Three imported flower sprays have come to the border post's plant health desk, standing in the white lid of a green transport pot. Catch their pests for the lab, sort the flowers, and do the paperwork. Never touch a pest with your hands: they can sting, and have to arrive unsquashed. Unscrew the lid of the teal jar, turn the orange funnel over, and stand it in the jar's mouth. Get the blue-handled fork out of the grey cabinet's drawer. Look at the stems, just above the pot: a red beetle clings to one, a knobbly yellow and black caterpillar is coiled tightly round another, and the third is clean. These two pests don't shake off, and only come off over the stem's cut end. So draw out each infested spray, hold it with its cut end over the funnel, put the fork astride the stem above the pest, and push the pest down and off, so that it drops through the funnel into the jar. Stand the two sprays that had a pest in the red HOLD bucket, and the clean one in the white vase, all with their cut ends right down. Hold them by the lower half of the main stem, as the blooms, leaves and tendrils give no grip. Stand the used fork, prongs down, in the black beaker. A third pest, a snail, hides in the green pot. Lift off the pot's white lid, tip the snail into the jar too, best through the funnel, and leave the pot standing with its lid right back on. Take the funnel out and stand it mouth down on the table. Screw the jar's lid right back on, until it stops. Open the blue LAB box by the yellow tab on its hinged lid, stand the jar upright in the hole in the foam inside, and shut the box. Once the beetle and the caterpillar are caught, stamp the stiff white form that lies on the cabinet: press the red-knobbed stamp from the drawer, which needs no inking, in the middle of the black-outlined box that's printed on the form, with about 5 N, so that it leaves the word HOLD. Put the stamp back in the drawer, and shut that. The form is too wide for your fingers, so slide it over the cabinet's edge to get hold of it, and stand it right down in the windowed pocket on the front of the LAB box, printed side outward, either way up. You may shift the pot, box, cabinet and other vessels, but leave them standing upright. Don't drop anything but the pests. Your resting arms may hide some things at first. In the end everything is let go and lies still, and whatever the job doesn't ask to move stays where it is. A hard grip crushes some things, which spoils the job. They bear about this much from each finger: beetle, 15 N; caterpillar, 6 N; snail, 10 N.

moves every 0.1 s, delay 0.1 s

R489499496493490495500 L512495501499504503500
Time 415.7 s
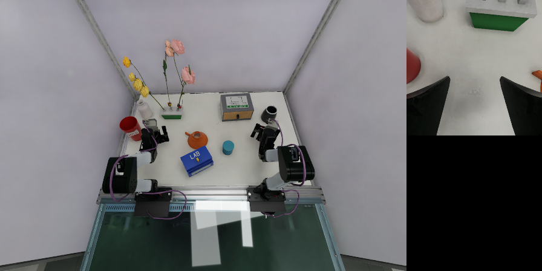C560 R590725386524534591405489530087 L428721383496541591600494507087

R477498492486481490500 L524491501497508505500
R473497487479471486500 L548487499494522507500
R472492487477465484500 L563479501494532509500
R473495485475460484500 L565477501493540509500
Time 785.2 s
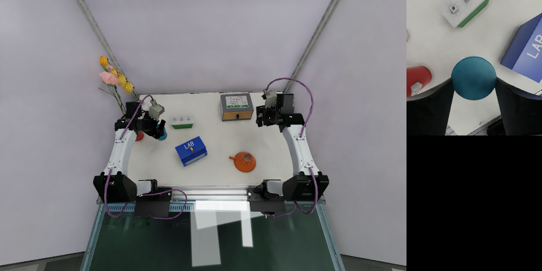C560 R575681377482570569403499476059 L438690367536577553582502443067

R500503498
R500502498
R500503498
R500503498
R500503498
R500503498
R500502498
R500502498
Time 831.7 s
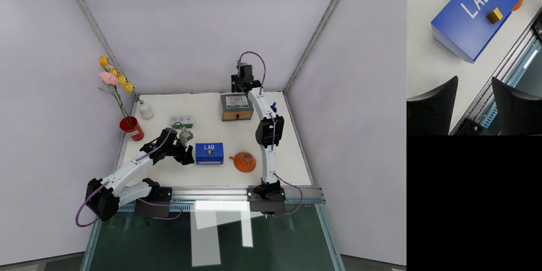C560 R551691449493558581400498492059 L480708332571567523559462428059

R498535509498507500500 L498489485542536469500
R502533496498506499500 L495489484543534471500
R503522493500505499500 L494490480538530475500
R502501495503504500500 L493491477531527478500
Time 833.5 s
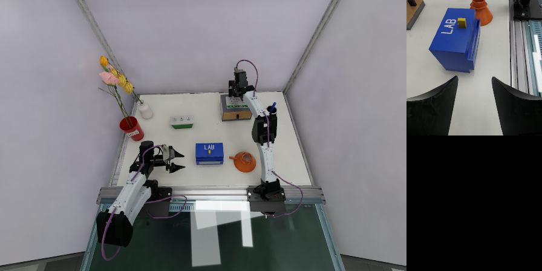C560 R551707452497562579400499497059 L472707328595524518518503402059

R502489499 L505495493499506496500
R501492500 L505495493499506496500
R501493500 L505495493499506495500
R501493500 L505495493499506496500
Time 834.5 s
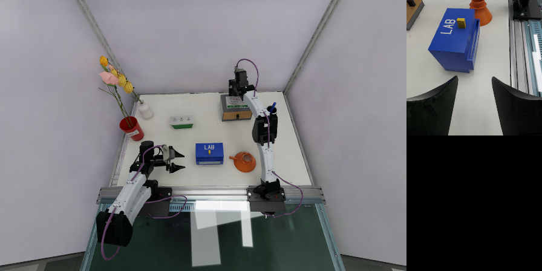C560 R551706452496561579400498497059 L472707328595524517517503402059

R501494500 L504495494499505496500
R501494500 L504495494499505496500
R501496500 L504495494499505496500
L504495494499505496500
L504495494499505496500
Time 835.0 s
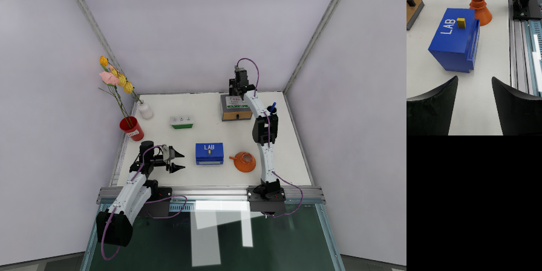C560 R551704452497560580400499497059 L473707328596524517517503401059

L504495494499505496500
L503496496500504497500
L502497497501503498500
L501497499
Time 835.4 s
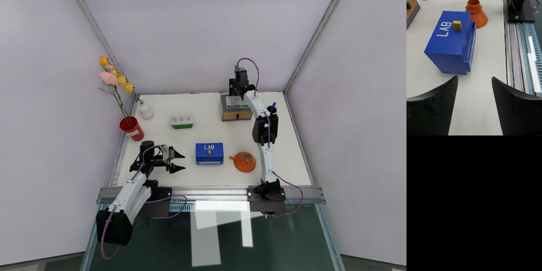C560 R551704452497560580400499497059 L473706327597522514514501401059

L501498499
L501498500
L501498500
R500502499 L501498500
L501498500
hold
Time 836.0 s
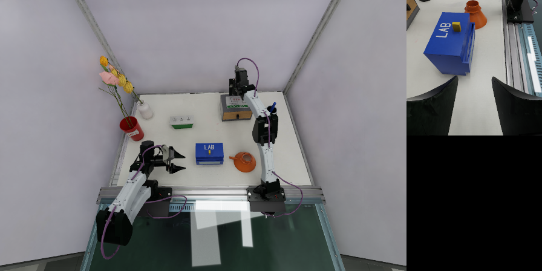C560 R551704452497560580400499498059 L473706326597522513513501401059

L501498500
hold
hold
hold
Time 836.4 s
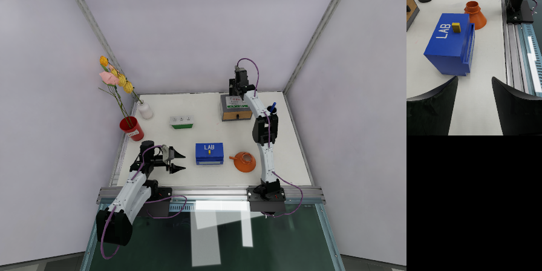C560 R551704452497560580400499498059 L474706326597521513513502401059

hold
hold
R498504499503502500500
R498508499507503501500
R498513500507503501500
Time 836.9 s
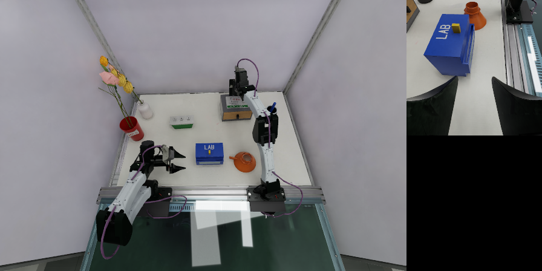C560 R551706451498560580400499498059 L474706326597521512512502401059

R496509505507502501500
R496514509505501501500
R497528507501501500500
R498532504
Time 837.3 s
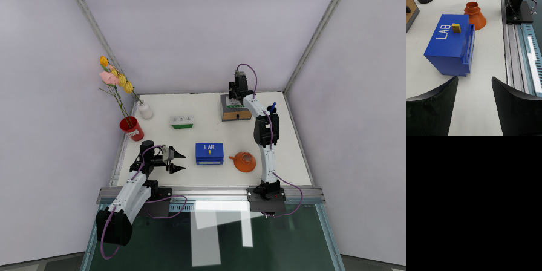C560 R551709451499556583400499500059 L474706326597521512512502401059

R498532503
R498528498498500500500
R498525494498500500500
R499529489496499500500
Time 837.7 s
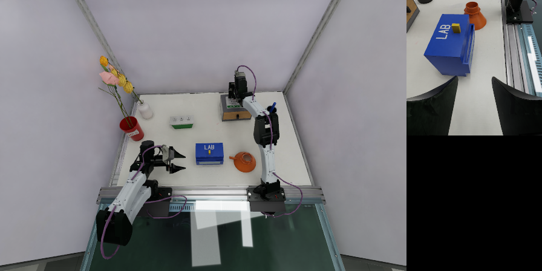C560 R551709453500551586400498501059 L474706326597521512512502401059

R499533486494499499500
R499534481492499499500
R499534477491499499500
R500535473490499499500
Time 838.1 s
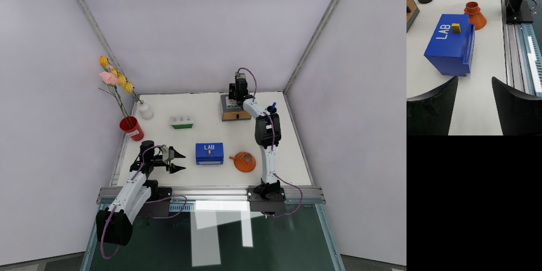C560 R551709451499547588400497501059 L474706326597521512512502401059

R500535472490499498500
R500536472489499498500
R499536472489499498500
R500537471489499498500
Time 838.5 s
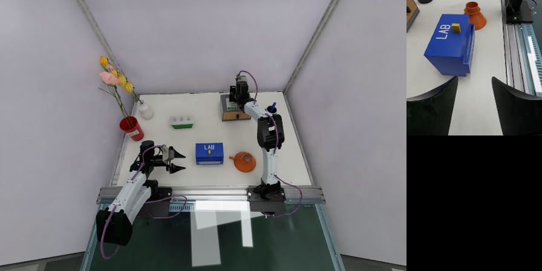C560 R552708446499546589400497501059 L474706326597521512512502401059

R500538471489500498500
R500538471488500498500
R500539471488500498500
R501540471488499498500
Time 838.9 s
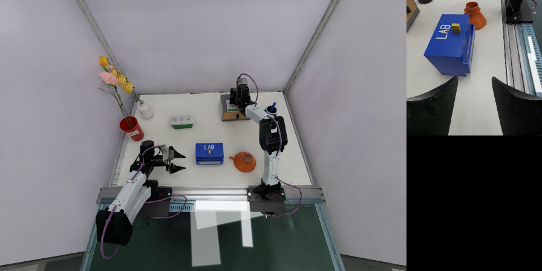C560 R552708440499545589400497501059 L474706326597521512512502401059

R501540470488499498500
R501540476487499498500
R500540481487499498500
R500539486487499498500
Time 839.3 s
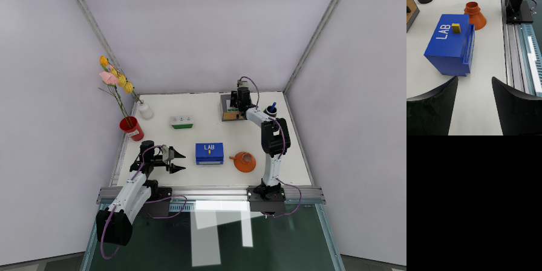C560 R552708436499545589400496501059 L474706326597521512512502401059

R500539486487499498500
R500533492485498497500
R500527499483496497500
R500515504483496497500
R500504511486496497500
R499493505490496498500
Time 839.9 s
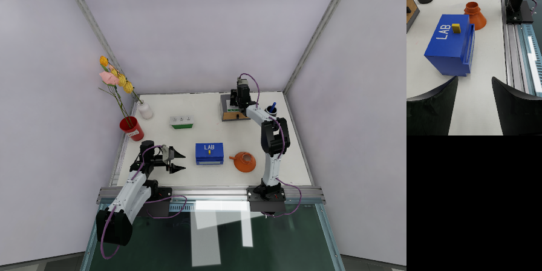C560 R552705436499549587400497500059 L474706326597521512512502401059

R501487496492497498500
R503500493491497498500
R503506494492497498500
R502503497495497499500
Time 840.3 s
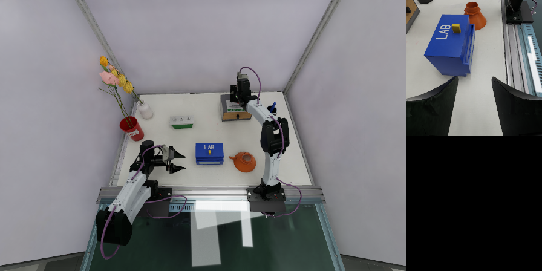C560 R551700437498553585400498499059 L474706326597521512512502401059

R502501500497498499500
R502504502
R502508502498500499500
R502508503
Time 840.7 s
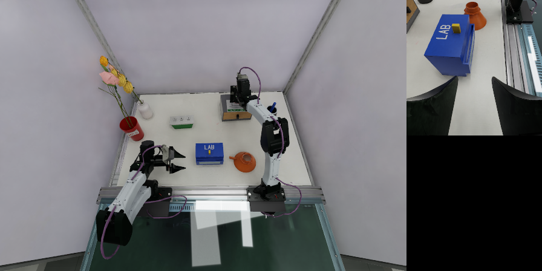C560 R551701436498555584400498499059 L474706326597521512512502401059

R501508503
R501508503
R501508503
R502508503
R501508502
R501507502
R501507502
R501507502
R501508502
R501507502
R501507502
R501507502
R500517510494499500500
R499526517489498500500
R499530522487498500500
R499536517484499500500
R499539507484499500500
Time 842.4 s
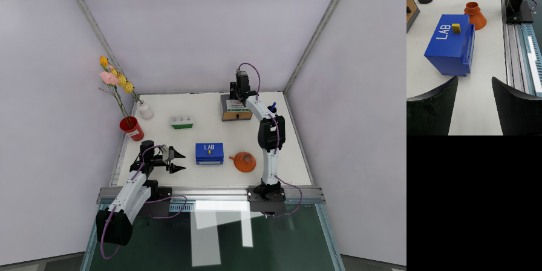C560 R551701443498557582400498499059 L474706326597521512512502401059

R498535502486499500500
R499533498490499500500
R500532497493500501500
R500531497495500501500
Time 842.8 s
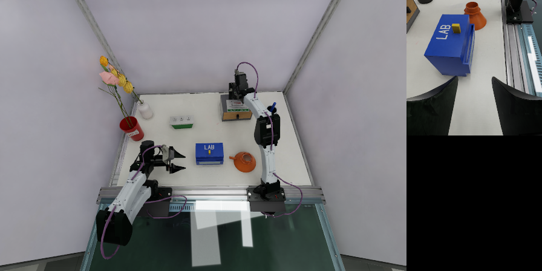C560 R550707445498563577400498499059 L474706326597521512512502401059

R501532497495500501500
R501533497495500501500
R500532498496500501500
R501532495497500501500
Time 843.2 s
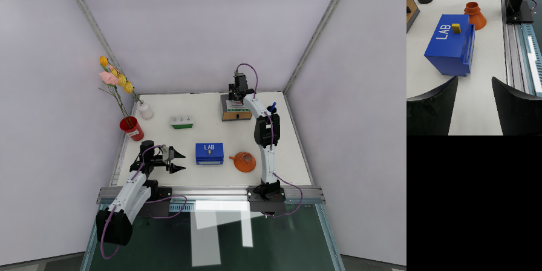C560 R550709446498563577400498498059 L474706326597521512512502401059

R501532490497500501500
R501534483495501500500
R500537477493502498500
R501537473491502498500
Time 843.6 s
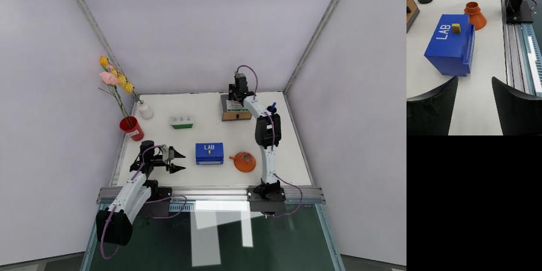C560 R550709447497557582400497498059 L474706326597521512512502401059

R502538469489502498500
R503538466487502497500
R503538464487502497500
R502539463486501497500
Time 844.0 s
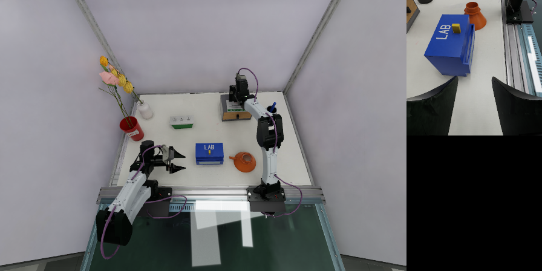C560 R551709444497554584400497499059 L474706326597521512512502401059

R502539462486501497500
R502539463486501497500
R501539462486501498500
R500540466485501498500
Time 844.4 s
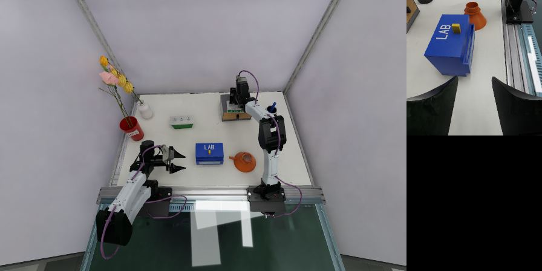C560 R552709440498554584400497500059 L474706326597521512512502401059

R500540471485500498500
R500540475485500498500
R500540475485500498500
R504538479483501497500
R508536482482502497500
R504531484482499497500
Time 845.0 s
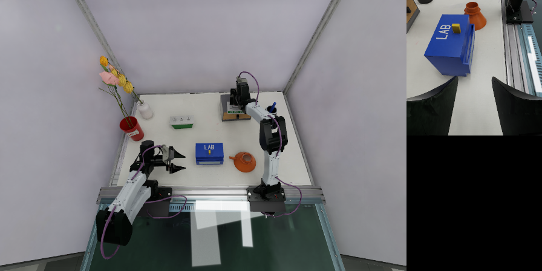C560 R552709438498554584400497500059 L474706326597521512512502401059

R499527488483496498500
R496527489486496498500
R498527490488497498500
R499527490489497498500
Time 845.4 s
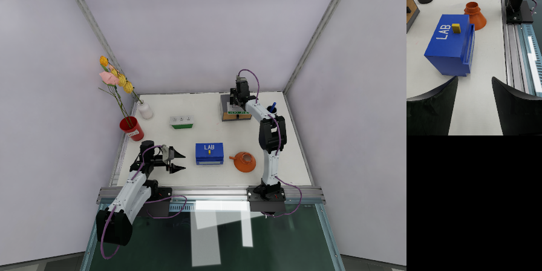C560 R552709437498560580400498499059 L474706326597521512512502401059

R499527491490497499500
R498521490493499499500
R498515490495500499500
R498515490495500499500
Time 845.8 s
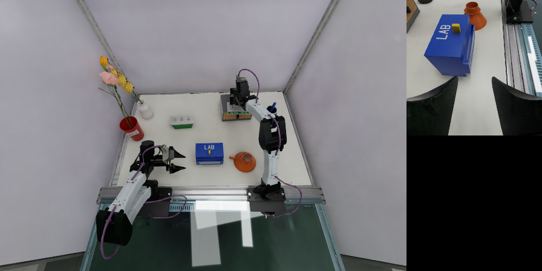C560 R552709437498561579400498499059 L474706326597521512512502401059

R499516490495500499500
R501516491495500499500
R500516491495500499500
R500516491495500499500
R501515491495500499500
R501516491495500499500
R501515491495500499500
R500516491495500499500
R500516491495500499500
R501516491495500499500
R501516491495500499500
R500516491495500499500
R501512491490501499500
R502510492486502499500
R501498496486501500500
R498490501489500501500
R498488494491499501500
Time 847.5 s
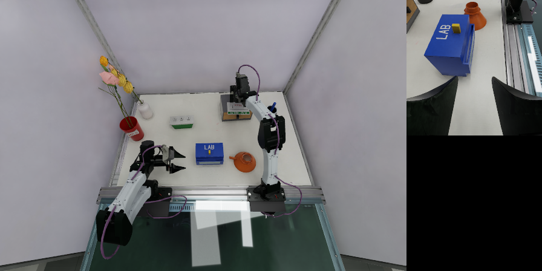C560 R551703438499564577400499499059 L474706326597521512512502401059

R499486489493499501500
R499492487496506504500
R497493489500512507500
R493494484508521516500
